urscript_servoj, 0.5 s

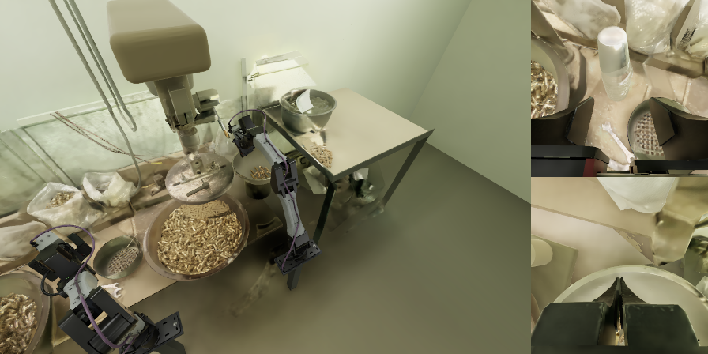R joints 0 122 127 -54 -10 -14, 531 -298 230, 64 18 -75, 29 -96 3, 0. L joints 27 71 40 14 0 1, 354 498 200, 86 42 -30, 44 -90 0, 87. Camera -324 30 999, 61 -34 -72, -48 -88 0
servoj([-0.0045, 2.1247, 2.2113, -0.9450, -0.1799, -0.2450]) # right
rq_move(255) # right
servoj([0.4733, 1.2386, 0.6937, 0.2414, 0.0087, 0.0088]) # left
rq_move(0) # left

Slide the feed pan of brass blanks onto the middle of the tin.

servoj([0.0480, 2.2178, 2.2989, -0.8996, -0.1953, -0.1940]) # right
servoj([0.4733, 1.2386, 0.6932, 0.2431, 0.0087, 0.0088]) # left
